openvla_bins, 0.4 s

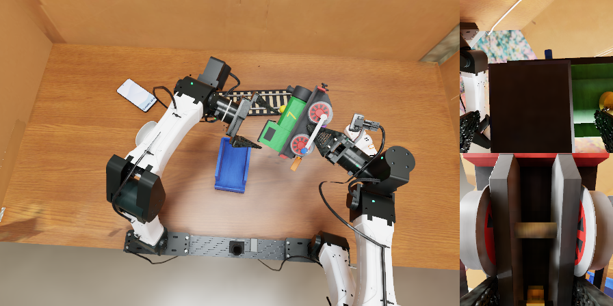R 203 -57 630, -72 -64 26, 39 -6 92, 44. L 90 -62 664, 91 41 12, 42 -87 -27, 93. Camera 901, 1 -31 -95

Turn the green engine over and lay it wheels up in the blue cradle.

129 128 128 128 128 128 76 93 115 123 139 131 128 255
